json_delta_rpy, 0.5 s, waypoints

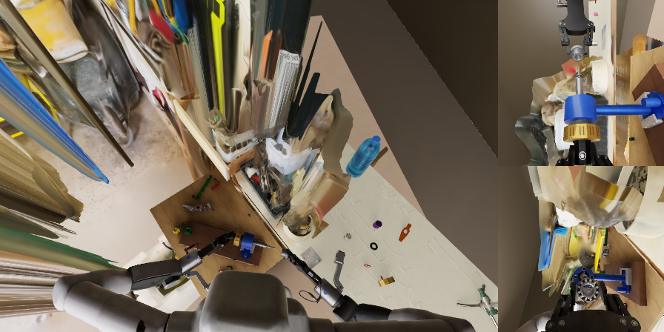R 259 -136 101, 66 75 -2, 2 -5 -100, 36. L 318 85 98, 59 -81 -1, -1 0 -100, 24. Camera 37 12 1202, 47 2 -88, 5 -100 1

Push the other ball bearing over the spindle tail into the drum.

{"right": {"position": {"x": 5.2, "y": 8.9, "z": 0.3}, "rotation": {"roll": 1.6, "pitch": 0.5, "yaw": -1.2}, "grip": 0.00}, "left": {"position": {"x": 0.1, "y": 0.2, "z": 0.0}, "rotation": {"roll": -0.1, "pitch": 0.0, "yaw": -0.1}, "grip": 0.00}}
